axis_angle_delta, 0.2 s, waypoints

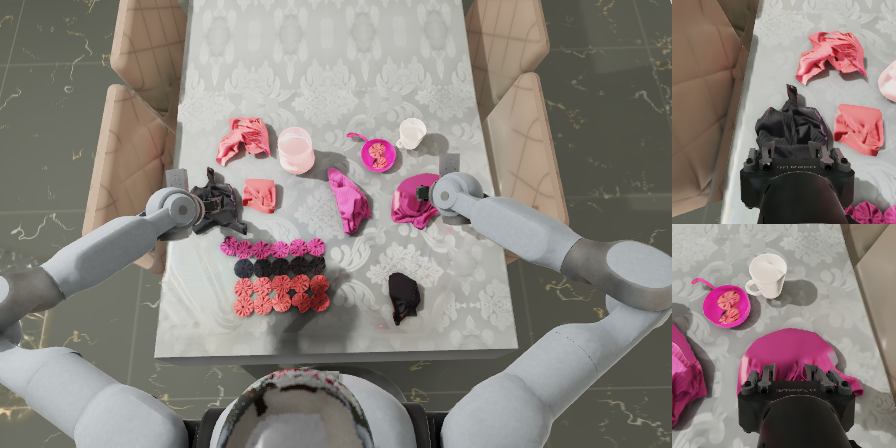R 562 -281 68, 42 -2 -91, -5 -100 0, 46. L 543 306 70, 43 4 -90, 8 -100 0, 54. Camera 56 -40 1236, 34 1 -94, -2 -100 -1

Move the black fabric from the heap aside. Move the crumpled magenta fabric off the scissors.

right position: 0.0 0.0 0.1; rotation: 0.28 -0.28 -0.92 0.1; gripper: 5.1
left position: 0.0 0.0 0.0; rotation: -0.25 -0.17 -0.95 0.1; gripper: 5.6
